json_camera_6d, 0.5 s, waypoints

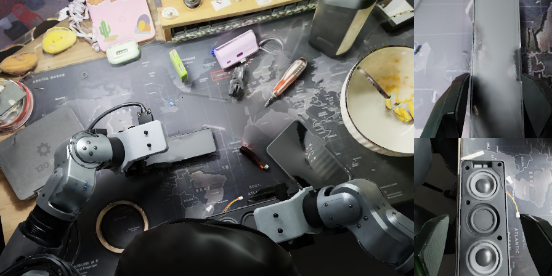R 83 133 640, -62 30 72, -24 -95 18, 63. L -77 23 717, 64 0 77, 24 95 -20, 46. Camera 727, 0 -19 -98
{"right": {"position": [0.083, 0.133, 0.640], "rotation": [-0.742, 0.061, -0.667, -0.241, -0.953, 0.181], "gripper": 0.063}, "left": {"position": [-0.077, 0.023, 0.717], "rotation": [0.733, -0.310, -0.606, 0.239, 0.951, -0.198], "gripper": 0.046}}

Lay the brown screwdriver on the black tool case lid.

{"right": {"position": [0.083, 0.133, 0.641], "rotation": [-0.742, 0.061, -0.667, -0.241, -0.953, 0.181], "gripper": 0.063}, "left": {"position": [-0.077, 0.027, 0.720], "rotation": [0.740, -0.314, -0.595, 0.239, 0.949, -0.205], "gripper": 0.058}}
